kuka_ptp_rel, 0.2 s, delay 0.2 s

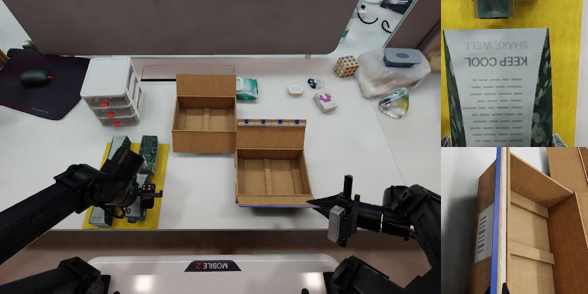R joints -34 69 32 -70 -63 -156, 181 -239 107, 37 82 -44, 78 -1 63, 4. L joints -28 69 42 -48 -9 -25, 216 222 56, 25 1 -97, -2 -100 -1, 54. Camera 0 -4 704, 50 -1 -86, -1 -100 1

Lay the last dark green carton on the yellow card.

R: PTP_REL {A1 3.67, A2 4.24, A3 4.23, A4 5.99, A5 -1.56, A6 6.86}
R: GRIP(0.0)
L: PTP_REL {A1 0.12, A2 -0.28, A3 -0.34, A4 0.37, A5 0.12, A6 0.04}
L: GRIP(66.9)
